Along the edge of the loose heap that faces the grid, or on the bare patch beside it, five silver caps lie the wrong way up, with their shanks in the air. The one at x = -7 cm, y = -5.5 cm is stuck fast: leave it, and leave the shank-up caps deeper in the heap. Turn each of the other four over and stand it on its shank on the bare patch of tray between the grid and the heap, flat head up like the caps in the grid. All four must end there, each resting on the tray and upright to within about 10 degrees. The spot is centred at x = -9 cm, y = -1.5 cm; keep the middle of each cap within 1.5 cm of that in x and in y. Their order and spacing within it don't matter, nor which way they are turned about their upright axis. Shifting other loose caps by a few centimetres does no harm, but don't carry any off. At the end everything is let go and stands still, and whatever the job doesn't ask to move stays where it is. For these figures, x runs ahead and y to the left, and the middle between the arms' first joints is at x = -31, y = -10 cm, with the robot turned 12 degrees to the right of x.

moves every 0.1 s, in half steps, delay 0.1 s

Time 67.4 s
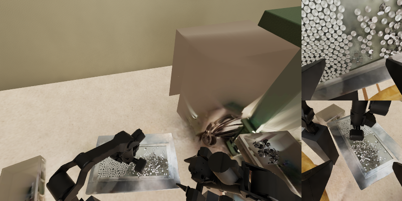C548 R525643290432566532543501590086 L467702314495600492590501457086

hold
hold
hold
hold
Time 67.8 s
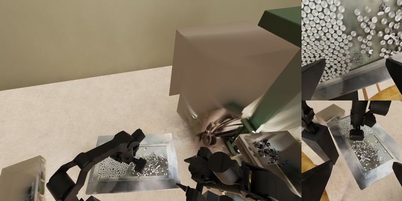C548 R525643290432566532543501590086 L467702314495600492590501457086

hold
hold
hold
hold
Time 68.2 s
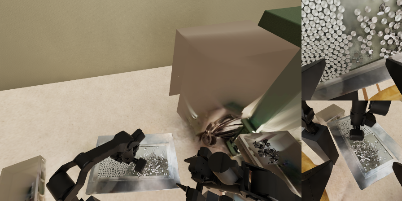C548 R525643290432566532543501590086 L467702314495600492590501457086

done
